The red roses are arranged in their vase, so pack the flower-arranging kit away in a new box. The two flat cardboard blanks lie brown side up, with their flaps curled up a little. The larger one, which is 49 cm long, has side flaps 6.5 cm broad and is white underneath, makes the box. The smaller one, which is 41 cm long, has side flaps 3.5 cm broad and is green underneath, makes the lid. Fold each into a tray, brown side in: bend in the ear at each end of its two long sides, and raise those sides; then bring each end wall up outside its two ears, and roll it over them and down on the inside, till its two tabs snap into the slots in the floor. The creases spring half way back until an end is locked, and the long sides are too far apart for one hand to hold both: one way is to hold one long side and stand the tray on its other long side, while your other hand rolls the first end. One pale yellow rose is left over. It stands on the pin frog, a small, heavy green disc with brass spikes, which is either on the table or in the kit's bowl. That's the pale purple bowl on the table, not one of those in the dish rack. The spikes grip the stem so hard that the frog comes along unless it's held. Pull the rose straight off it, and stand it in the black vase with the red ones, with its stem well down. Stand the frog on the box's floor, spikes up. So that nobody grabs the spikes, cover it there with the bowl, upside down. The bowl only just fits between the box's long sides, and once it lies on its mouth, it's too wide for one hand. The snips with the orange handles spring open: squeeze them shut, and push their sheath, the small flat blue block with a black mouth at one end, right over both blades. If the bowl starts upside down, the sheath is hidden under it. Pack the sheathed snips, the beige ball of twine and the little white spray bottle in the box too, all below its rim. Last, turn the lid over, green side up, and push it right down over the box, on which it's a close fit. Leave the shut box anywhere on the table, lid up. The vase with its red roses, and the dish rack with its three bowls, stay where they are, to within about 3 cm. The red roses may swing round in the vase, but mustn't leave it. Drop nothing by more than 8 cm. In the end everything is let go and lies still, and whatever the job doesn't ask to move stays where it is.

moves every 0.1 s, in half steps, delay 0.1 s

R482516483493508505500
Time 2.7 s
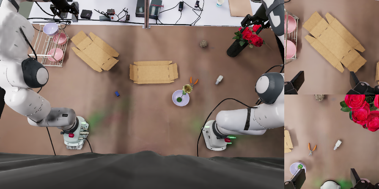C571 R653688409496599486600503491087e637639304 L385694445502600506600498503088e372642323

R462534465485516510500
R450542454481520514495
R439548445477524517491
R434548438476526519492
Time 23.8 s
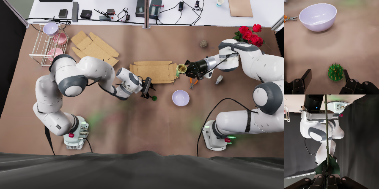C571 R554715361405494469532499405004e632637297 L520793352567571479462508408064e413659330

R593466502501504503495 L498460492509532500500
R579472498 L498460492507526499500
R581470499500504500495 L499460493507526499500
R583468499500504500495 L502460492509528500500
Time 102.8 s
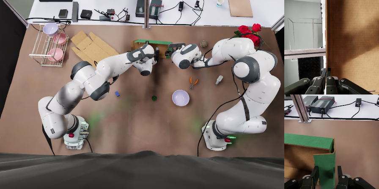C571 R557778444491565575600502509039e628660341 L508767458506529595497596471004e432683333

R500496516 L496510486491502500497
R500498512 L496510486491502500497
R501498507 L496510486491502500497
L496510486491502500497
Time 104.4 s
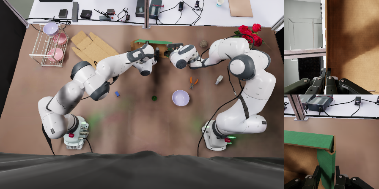C571 R556785449494565576600499508032e627667347 L508767458506529595497596471004e432683333

R506540510 L496510486491502500497
R507536508 L496510486491502500497
R509534505 L496510486491502500497
R509530505503508502494 L496510486491502500497
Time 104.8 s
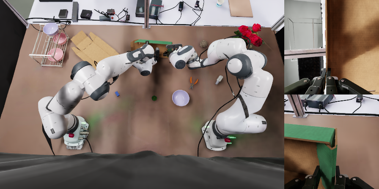C571 R556790451494565576600499508032e627671350 L508767458506529595497596471004e432683333

R509524505502516501494 L496510486491502500497
R509522505502522501490 L496512486496502500497
R510524503499524502493 L496512486503502499497
R511522501499520502483 L496514486510502499497
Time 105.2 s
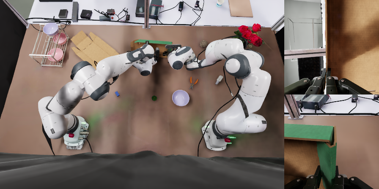C571 R556791453500564577600499501026e625672351 L508767458506529595497596471004e432683333

R511522497499516502486 L497514485515502497497
R510520494498512503479 L497514485514502499497
R508518491498512503488 L500512484510502499497
R508518491498510503488 L499512486
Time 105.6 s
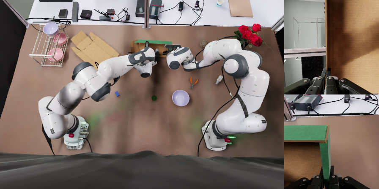C571 R557792453506563577600498493011e624673351 L508767458505524597498597476004e433684332

R507518492498508503489 L499510486
R507518492497506505490 L501512487
R507518492497504505490 L500512488
R507518492497504505490 L500512488
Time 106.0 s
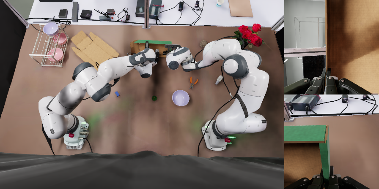C571 R557792453508563577600498491010e623673351 L508767458504523597498597477004e433684332

R507518492497504505490 L500510488
R507518492 L500512488
R507518492 L500512488
R507518492 L500512488
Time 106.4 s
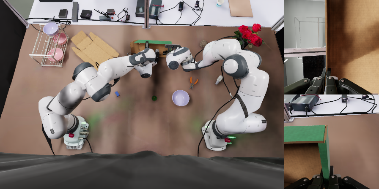C571 R557792453508563577600499490010e623673351 L508767458504523597498597477004e433684332

R507518492 L500510488
R507518492 L500512488
R507518492 L500512488
R507518492 L500512488
R507518492 L500512488
R507518492 L500512488
R502514497499502502490 L498504495500502500526
R499512502500500500490 L497498501500500500526
R499512502 L497498501500500500526
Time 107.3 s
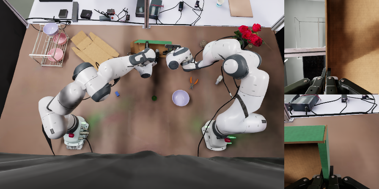C571 R557792453508563577600500490010e623673351 L508768458505523597497597477010e433684332

R500512500 L497488505502498501513
R498512499 L485466482500496496500
R498512499 L473456458499494493500
R498512499 L464446434499492490500
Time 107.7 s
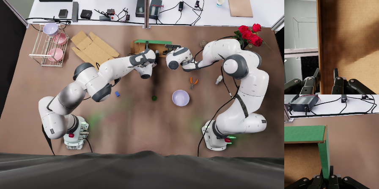C571 R557792454508563577599500490009e623673351 L507770457505524597497597476030e433684331

R498512499 L454444431490480494500
R498512499 L447444438484468500500
R499512497 L443442454473466499500
R499512497 L441440469468468496500
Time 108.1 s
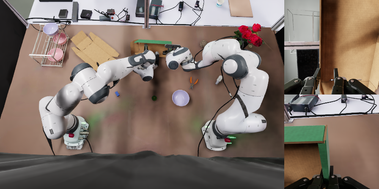C571 R557792454508563577599500490009e623673351 L504769448496531595502595469030e432679328

R499512497 L437442481464478487494
R499512497 L433444485461484480494
R499512497 L434448483463494472492
R499512497 L434450479465500464500
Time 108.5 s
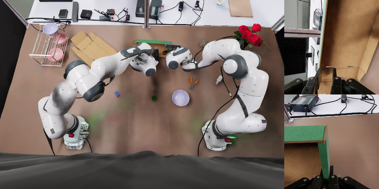C571 R557792454508563577599500490009e623673351 L499766445488549586513587453024e427672329

R499512497 L437452474470506460495
R499512497 L435454468472508457500
R499512497 L437456465478508453495
R499512497 L439456466483506449500
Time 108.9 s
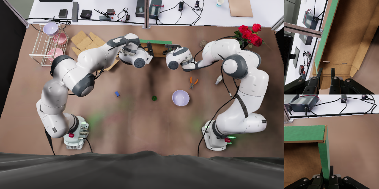C571 R557792454508563577599499490009e623673351 L493764444502564577527574438019e416663331

R499512497 L441454467490504448500
R499512497 L440456469493502448500
R499512497 L441454469494500449500
R499512497 L448456473498496455500
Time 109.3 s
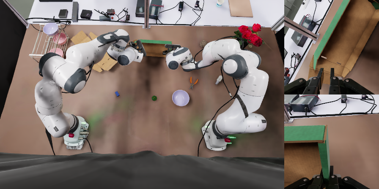C571 R557792454508563577599499490009e623673351 L486763441522566572543559432017e408657331

R499512497 L458454481500496463500
R499512497 L460452482501492462494
R499512497 L460450482501488457494
R502512497501500507490 L455450486502480455492
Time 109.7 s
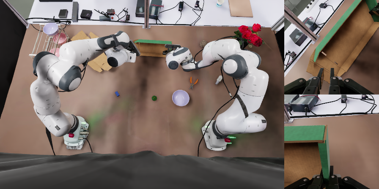C571 R557792454508563577599499490009e623673351 L481763438534563570556546431014e403654332

R502512497502500513490 L452448491503474454500
R505512496504498518490 L457450494503470458500
R504512493504496521490 L463454497501466462500
R506512490503494523490 L472460505498464467495
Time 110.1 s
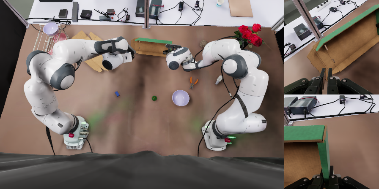C571 R558791455507562578599505487009e623673351 L477762437537558573574529439009e397652332

R506512485502494524490 L477466512494460469495
R505512482499492518490 L483472518490460474494
R505512480499492511490 L487476523489464478500
R501512478497492505490 L488480525492468486500
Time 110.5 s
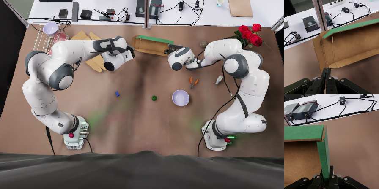C571 R558792456502559580598514488009e625673352 L475762437532558575587513453003e396651332

R501512478496494503490 L488482525497480494500
R501512478496494503490 L492486527496482495500
R501512478496494503490 L496488528494482494500
R501512478496494503490 L501490531491482495490
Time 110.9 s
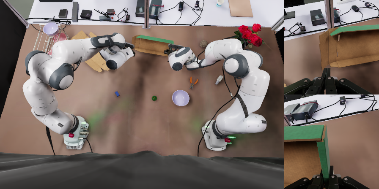C571 R558792456501559581598515488009e625673352 L474763438526562574593504464002e397651332

R501512478496494503490 L504490530491484495498
R501512478496494503490 L504488525495490497498
R501512478496494503490 L503484520
R501512478496494503490 L500482516
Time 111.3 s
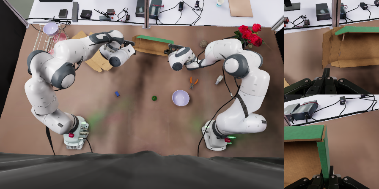C571 R558792456501559581598515488009e625673352 L475764440521565573596500472000e398653334

R501512478496494503490 L499478513
R501512478496494503490 L499478513
R501512478496494503490 L499478513
R501512478496494503490 L500480512
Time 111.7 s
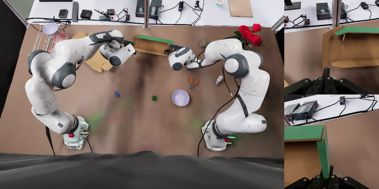C571 R558792456501559581598515488009e625673352 L475764441521566572596499473000e398653334

R501512478496494503490 L499484506
R501512478496494503490 L499490502
R501512478496494503490 L497494498
R501512478496494503490 L497496496
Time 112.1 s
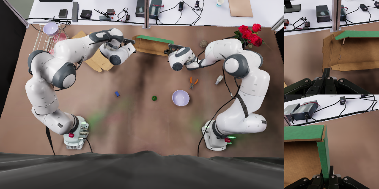C571 R559792456501559581598515488009e625673352 L475762442521565573596500472000e398653334

R501512478496494503490 L497496496
R500512479495496502490 L497496496
R499512481 L496496495
R499512481 L496496495
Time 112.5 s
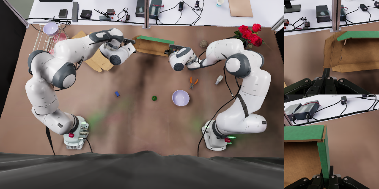C571 R559792455499559581598516490009e627673352 L475762442521565573596500472000e398653334

R498512483 L496496495
R498510483 L496498495
R498510483 L496500495
R498510483 L496500495
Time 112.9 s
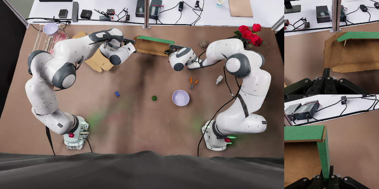C571 R559792455499559581598516490009e627673352 L475761442521565573596500472000e398653334

R498510483 L497502498
R498510483
R498510483
R498510483
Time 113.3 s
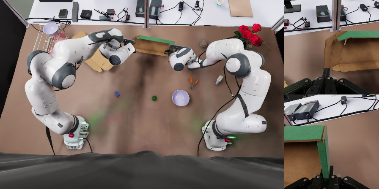C571 R559792455499559581598516490009e627673352 L475762442521565573596500472000e398653333

R498510483
R498510483 L515476513
R498510483 L531454522
R498510483 L541442530
R498510483 L553430537
R498510483 L558428539
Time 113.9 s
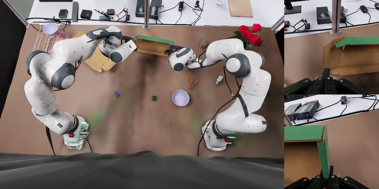C571 R559792455499559581598516490009e627673352 L478756444520565573596500473000e398652333

R498510483 L556436536
R498510483 L553450553
R498510483 L550462570
R498510483 L539482565
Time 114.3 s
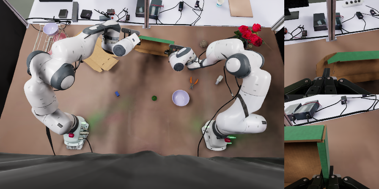C571 R559792455499559581598516490009e627673352 L484745448522565573596500472000e398652333

R498510483 L535508581
R498510483 L531532595
R498510483 L527538584
R498510483 L518552563
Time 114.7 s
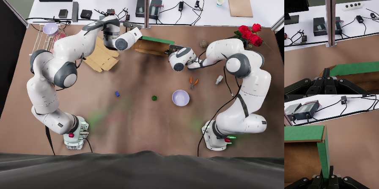C571 R559792455499559581598516490009e627673352 L487742457521565573596501472000e399655336

R498510483 L509560537
R498510483 L507564520
R498510483 L505564512
R498510483 L515562511
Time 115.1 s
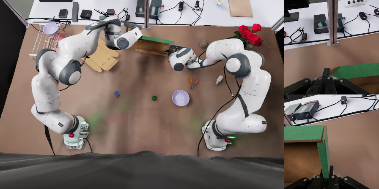C571 R559792455499559581598516490009e627673352 L486749460520566573596501473000e401659341

R498510483 L526564507
R498510483 L544556504
R498510483 L559550505
R498510483 L550534512
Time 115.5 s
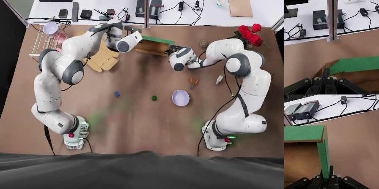C571 R559792455499559581598516490009e627673352 L487756459520567572596501472000e403662342

R498510483 L538524519505500498500
R498510483 L507528499505500498500
R498510483 L485536478505498498500
R498510483 L473544455
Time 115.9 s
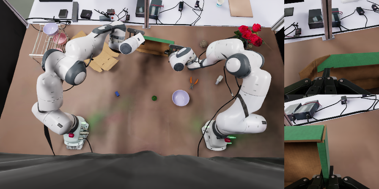C571 R559792455499559581598516490009e627673352 L491759457521566572596501471000e405664343

R498510483 L468564447498498499500
R498510483 L468572447495500502500
R498510483 L467574456493500501500
R498510483 L470582467493500501500
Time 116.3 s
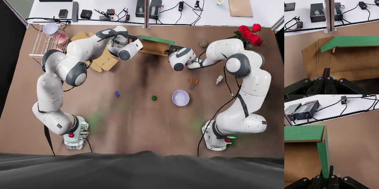C571 R559792455499559581598516490009e627673352 L487768451520567572596501472000e406663341

R498510483 L475588475491500500500
R498510483 L482590483493502501500
R498510483 L488600493494502499500
R498510483 L492608502
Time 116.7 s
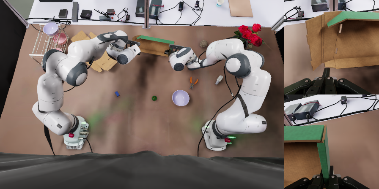C571 R559792455499559581598516490009e627673352 L481779446518570569596502473000e407664342

R498510483 L498600520
R498510483 L506590538
R498510483 L516564562
R498510483 L521542574
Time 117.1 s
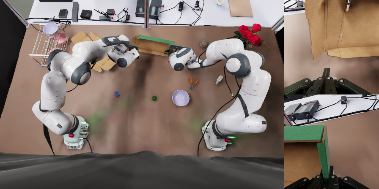C571 R559792455499559581598516490009e627673352 L478790446517572568596502473000e409669346

R498510483 L528510564500504496500
R498510483 L532488550
R498510483 L539474533
R498510483 L545470523
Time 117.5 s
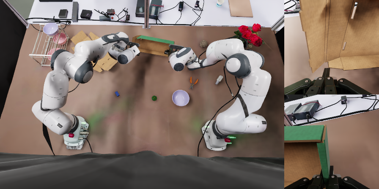C571 R559792455499559581598516490009e627673352 L480790454518571568596502473000e409674349

R498510483 L550480512
R498510483 L554488505
R498510483 L542498503
R498510483 L527506506
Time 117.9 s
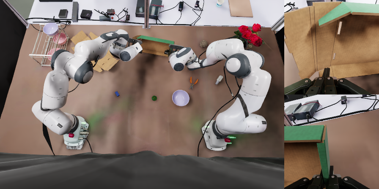C571 R559792455499559581598516490009e627673352 L487785455520571567596501471000e409674349

R498510483 L499500486
R498510483 L478488465
R498510483 L476486461
R495510484496498495490 L460472448505498498500
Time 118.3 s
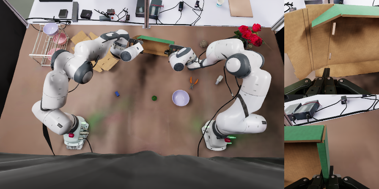C571 R559792455499559581598516490009e627673352 L487784453520572567596500471000e409672348

R494512485496498491490 L452466446508498498500
R493512487496498486490 L450468447508498498500
R492512489495500484490 L450470454508498498500
R492512489495502484490 L456476464510498499500
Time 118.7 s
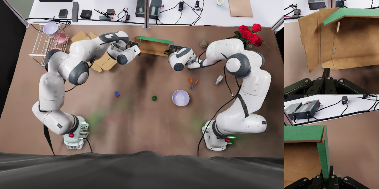C571 R559792455499559581599514491009e627673352 L482780446521570568596500471000e407665343

R491512491496502486490 L460482473510498499500
R493512492495502488490 L468486480510498499500
R495512493497502489490 L475490484508498498500
R494512494497502489490 L480490487508498498500
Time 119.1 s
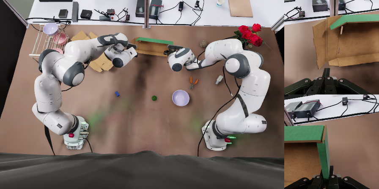C571 R558792455501559581599510491009e626673352 L477777442521568570596500471000e404660340

R494512494496502491490 L484490488508498498500
R494512494496504491490 L486488492508500498500
R492512498494504485490 L492490493508500498500
R489512499496504479490 L497492498508500498500
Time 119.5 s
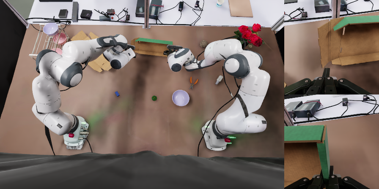C571 R558792454503559581599508491009e625674352 L474777440521567571596501471000e403658338

R491512500496504482490 L500494500505500498500
R493512501496502486490 L504496500
R496512500496502491490 L504496500
R497512501495502493490 L504496500
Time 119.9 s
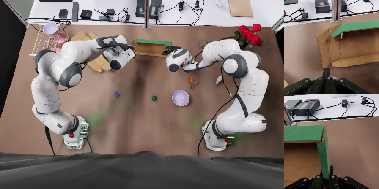C571 R557792454507558581600502491009e623674352 L473776440521566572596501471000e402658337

R497512501496502495490 L503496502
R497512501496504495490
R497512501496504495490
R497512501496504495490
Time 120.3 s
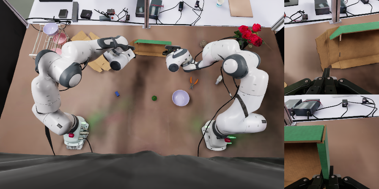C571 R557792454507558581600501491009e623674352 L474776440522565573596501471000e402657337

R497512501496504495490
R497512501496502495490
R497512501496502495490
R497512501496502495490
R497512501496502495490
R497512501496502495490
R497512501496502495490
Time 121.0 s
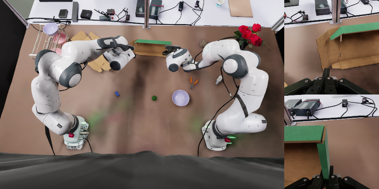C571 R557792454507558581600501491009e623674352 L474776440522565573596501471000e402657337

R497512501496502495490
R497512501496502495490
R497512501496502495490 L510478519511494497500
R497512501496502495490 L518456538521488496500
R497512501496502495490 L525446546524486495500
R497512501496502495490 L532436553527486492500
R497512501496502495490 L536434559529486493500
